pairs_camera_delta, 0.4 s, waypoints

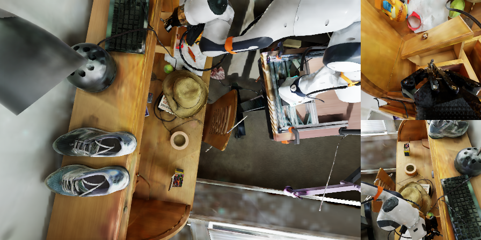R -64 -477 698, -53 -35 77, -60 80 -4, 7. Camera 944, 0 -6 -100

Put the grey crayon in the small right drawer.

position x=-9 y=-1 z=+24 rotation rx=-1.4 ry=+1.5 rz=+0.0 grip=-7
